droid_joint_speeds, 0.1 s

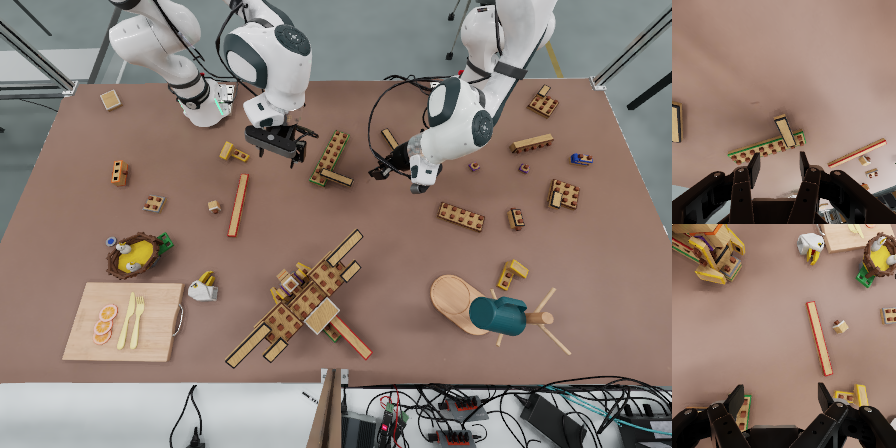R joints 27 5 25 -118 -20 113 77, 379 -158 249, 14 -28 -95, -27 -93 24, 90. L joints -8 5 -28 -134 -45 135 -51, 368 143 186, -24 -51 -83, 77 -62 15, 51. Camera 827 28 939, -34 -2 -94, 0 100 -2

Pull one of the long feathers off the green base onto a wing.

[0.17, 0.15, 0.09, -0.01, -0.20, 0.06, 0.48, 0.00, -0.09, 0.28, -0.08, 0.03, -0.28, 0.24, -0.03, 0.43]
